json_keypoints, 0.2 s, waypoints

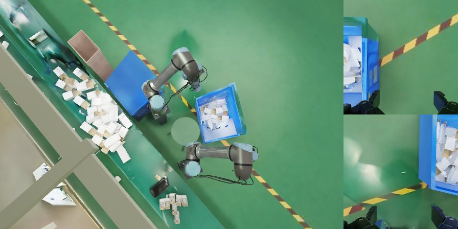R -481 -439 545, 1 3 -100, 8 100 3, 88. L -500 441 570, -1 -3 -100, 27 96 -3, 88. Camera 91 120 2566, -9 -17 -98, -88 47 0
{"right": {"points": [-482.2, -443.5, 665.1, -485.0, -493.0, 543.3, -476.7, -385.8, 547.0]}, "left": {"points": [-498.8, 445.1, 690.2, -485.0, 493.0, 568.5, -514.0, 389.4, 572.1]}}

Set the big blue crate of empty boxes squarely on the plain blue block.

{"right": {"points": [-537.8, -374.2, 600.1, -540.9, -423.6, 478.2, -532.4, -316.4, 482.1]}, "left": {"points": [-568.2, 388.4, 611.0, -554.9, 436.1, 489.2, -584.1, 332.6, 493.0]}}
